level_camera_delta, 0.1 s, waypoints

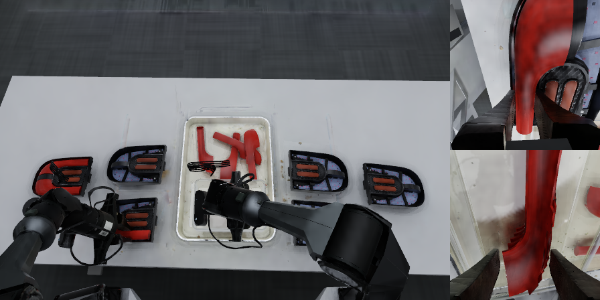R 31 804 222, 22 96 19, -1 -19 98, 55. L -253 790 153, 36 93 -4, 2 4 100, 20. Camera 856, -1 90 43, 100 2 0

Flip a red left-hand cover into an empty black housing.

R500500500501500500501 L500499500501500499480
